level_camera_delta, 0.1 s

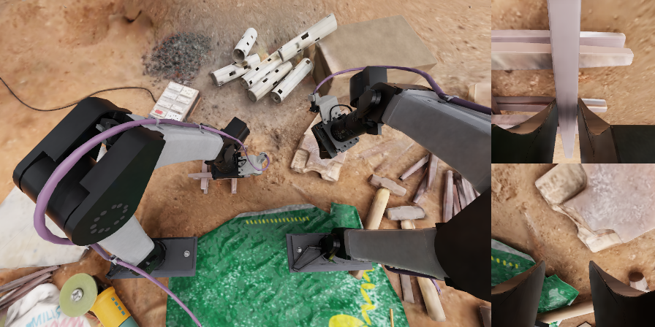R 259 495 233, -13 97 20, 85 1 53, 46. L -76 608 191, 13 99 -1, 3 -1 -100, 19. Camera 676, 1 93 36, 100 -1 0

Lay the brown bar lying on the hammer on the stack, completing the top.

R500500500500500500501 L497502499500499501528
